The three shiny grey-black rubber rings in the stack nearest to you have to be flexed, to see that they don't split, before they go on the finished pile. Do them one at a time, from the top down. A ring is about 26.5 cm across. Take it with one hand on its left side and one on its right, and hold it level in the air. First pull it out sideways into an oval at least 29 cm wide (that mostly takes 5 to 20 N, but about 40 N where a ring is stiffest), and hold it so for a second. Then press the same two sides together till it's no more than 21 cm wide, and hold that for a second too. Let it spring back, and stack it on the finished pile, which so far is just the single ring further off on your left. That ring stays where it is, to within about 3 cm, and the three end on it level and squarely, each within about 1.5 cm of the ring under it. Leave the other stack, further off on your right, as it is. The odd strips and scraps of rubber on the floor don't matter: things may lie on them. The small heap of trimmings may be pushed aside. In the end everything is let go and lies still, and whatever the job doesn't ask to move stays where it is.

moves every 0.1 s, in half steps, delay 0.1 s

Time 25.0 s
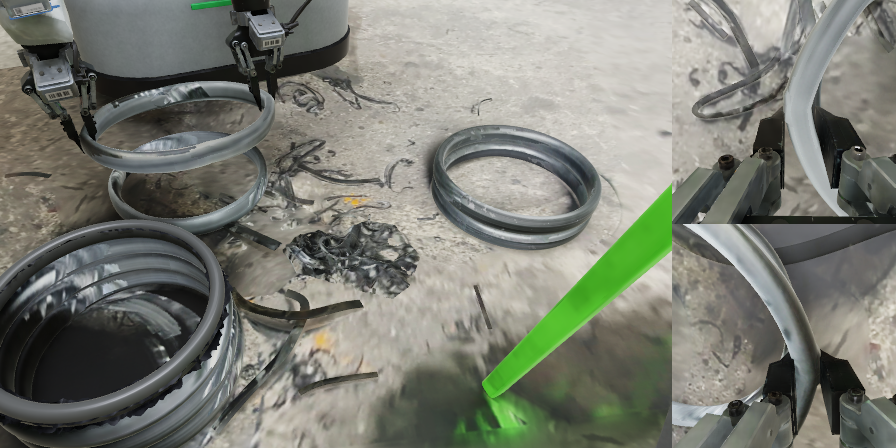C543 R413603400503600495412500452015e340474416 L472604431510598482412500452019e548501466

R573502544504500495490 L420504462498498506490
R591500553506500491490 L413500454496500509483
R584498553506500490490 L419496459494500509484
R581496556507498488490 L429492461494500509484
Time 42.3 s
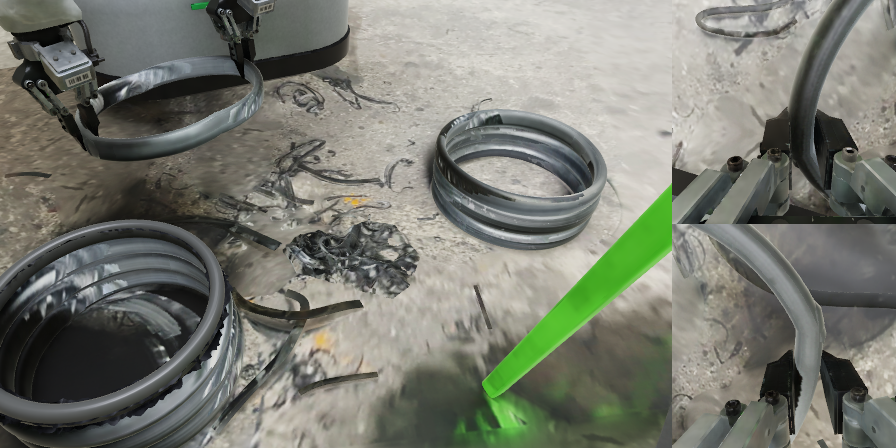C543 R418595391507600499435504424017e348458402 L465594443507599491433498426014e546509474

R473502470490502509490 L516514519509496495490
R485504483493502508490 L504514506509496495490
R511504511496502505490 L480514481505498498490
R536502538498502499490 L459512458502498501490
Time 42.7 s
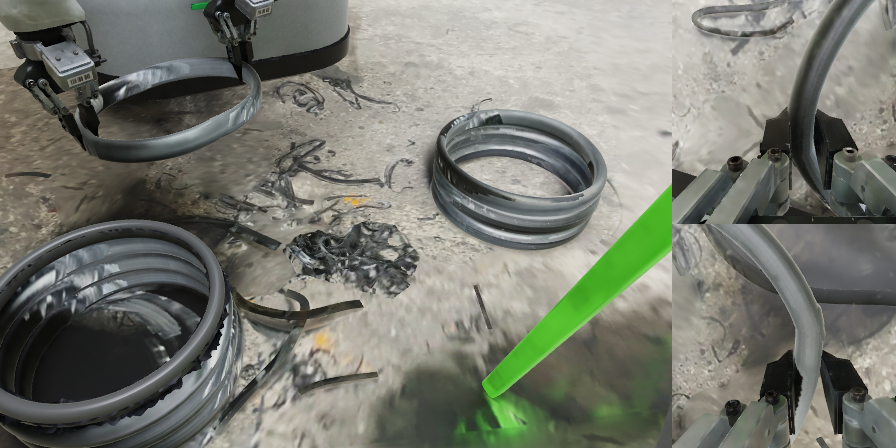C543 R418596392504600497434500425017e349459401 L463595440507599493434499425014e543509471

R560498560502500494490e534510475 L446506440497498503490e449502454
R572498578507498492490e542512471 L435500427493500506490e446500453
R570496573509496493490 L440496429491502505490
R568492568510498491490 L443490438491502507490
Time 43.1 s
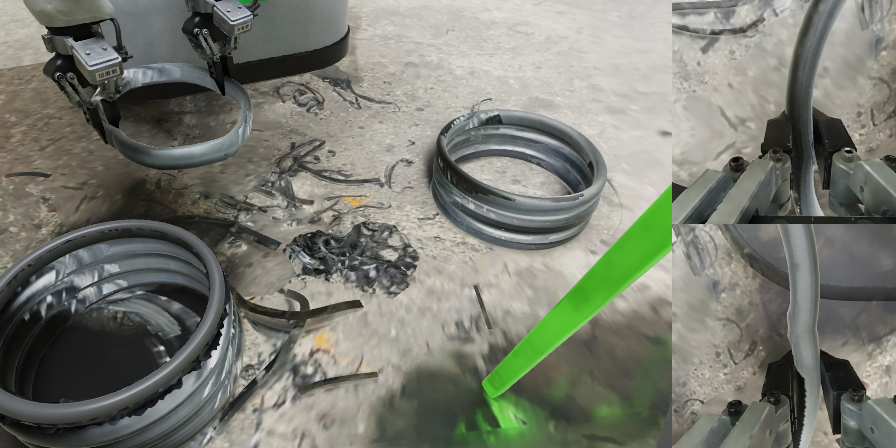C543 R424597399502600495433498426016e354461397 L456598431509599494435501424013e536510465

R556490555508498490490 L455486456491502507490
R549488545509496488490 L461484469491502507490
R546488536509496488490 L462484476492502510490
R544488535508498490490 L462484476492504510490
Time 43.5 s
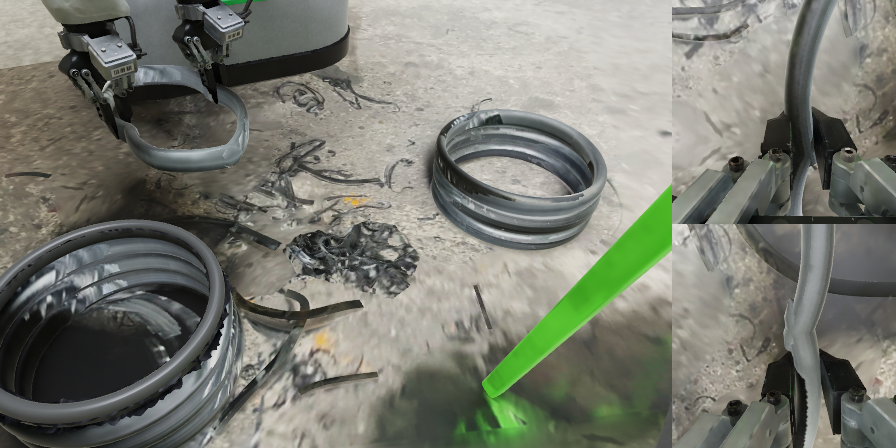C543 R425597401503600496433499426016e356462397 L455598429509599494436501424013e533510464

R542488534508498490490 L462484476492504510490
R545488533506498490490 L464484477493502508490
R545488533506498490490 L463484479493502508490
R545488533506498490490 L463482479493502508490
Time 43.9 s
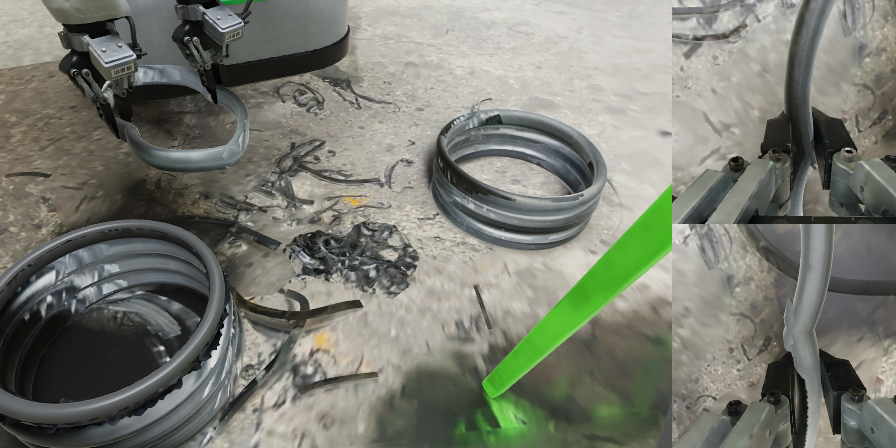C543 R425597401502600496433498426016e356462396 L455598429509599494435501424013e533510464

R545488533508496490490 L463482479493504508490
R544488535508496490490 L463482479493504508490
R545488533509498488490 L463482479493504508490
R545488533507498488490 L463482479493504508490
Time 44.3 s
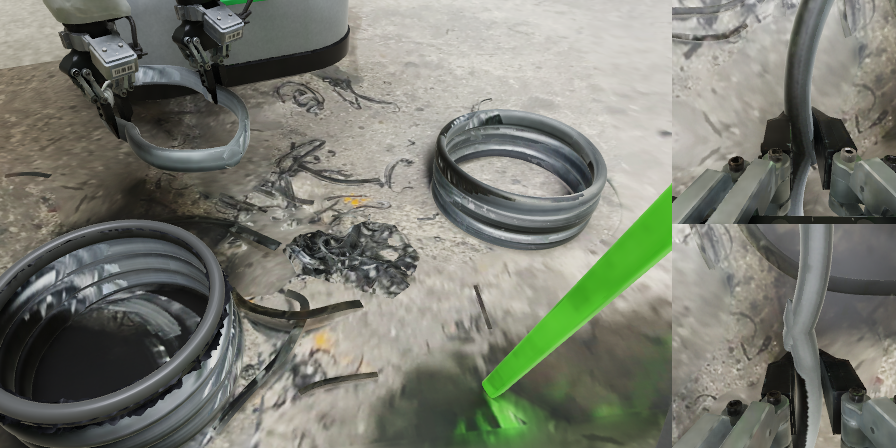C543 R425597402502600496433499426016e356462396 L455598429509599494435501424013e533510464

R543488532506498490490 L463482479492504510490
R543488532508498490490 L463482479492504510490
R542488534508498490490 L463482479493502508490
R543488532508498490490 L461484478493502508490
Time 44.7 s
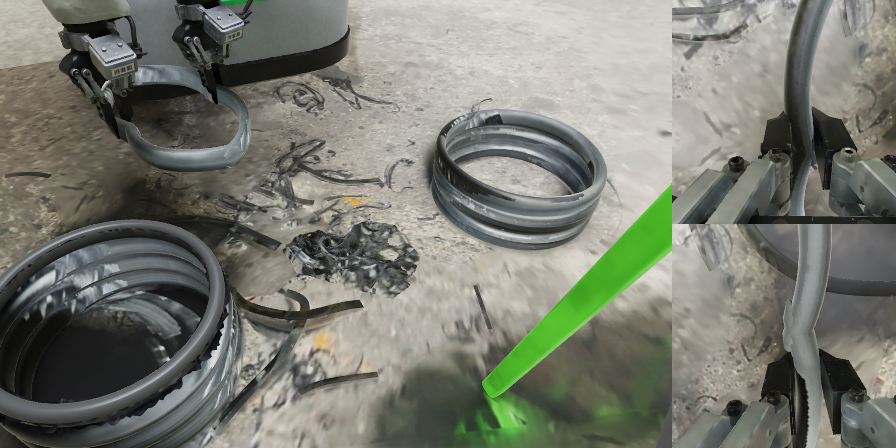C543 R425597401502600496433499426016e356462397 L455598429509599494435501424013e533510464

R545488533508498490490 L461484478493504508490
R545488533508498490490 L463482479493504508490
R544488530506496490490 L465482480493502508490
R544488530506496490490 L465484480493502508490
